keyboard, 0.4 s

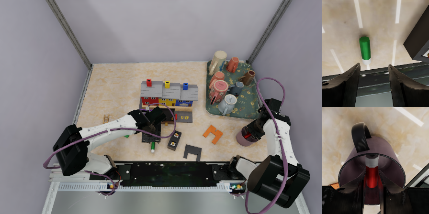R 429 787 282, 30 94 17, 49 0 -87, 18. L -62 798 251, 16 98 12, 99 -15 -5, 42. Camera 863, -3 87 50, 100 3 0

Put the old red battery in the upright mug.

R> r1 s1 x18 L> a2 f10 s2 k1 j2
